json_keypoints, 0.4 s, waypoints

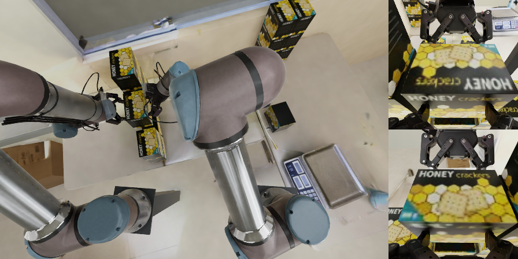R 465 264 329, -13 62 -77, 98 21 0, 88. L 443 368 332, 13 -62 -77, -98 -20 0, 88. Camera 83 1 1175, 29 4 -96, -1 -100 -4
{"right": {"points": [481.2, 189.4, 421.9, 412.7, 252.9, 329.4, 518.0, 275.0, 329.1]}, "left": {"points": [427.9, 443.2, 424.9, 390.6, 357.7, 332.3, 496.0, 379.0, 332.6]}}

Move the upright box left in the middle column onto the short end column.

{"right": {"points": [458.8, 190.9, 446.9, 390.1, 254.8, 354.7, 495.3, 277.7, 355.0]}, "left": {"points": [407.3, 435.0, 445.5, 369.6, 348.9, 353.5, 475.2, 369.9, 353.5]}}
